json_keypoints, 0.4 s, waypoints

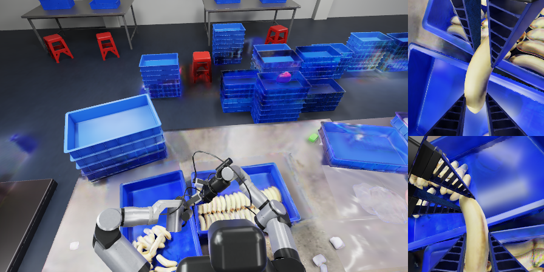R 439 86 172, -14 73 -67, 97 -5 -26, 32. L 421 142 168, 55 -16 -82, -77 -48 -42, 28. Camera -111 71 1253, 70 -4 -71, -7 -100 -1
{"right": {"points": [456.3, -1.5, 252.7, 414.1, 87.1, 178.8, 463.9, 84.7, 165.6]}, "left": {"points": [355.0, 162.0, 266.3, 402.0, 130.8, 157.7, 439.4, 154.0, 178.0]}}

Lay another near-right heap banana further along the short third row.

{"right": {"points": [456.9, -8.1, 250.7, 423.0, 80.0, 174.6, 456.1, 78.4, 165.8]}, "left": {"points": [350.0, 175.7, 271.4, 389.1, 139.3, 158.3, 443.1, 173.1, 188.0]}}
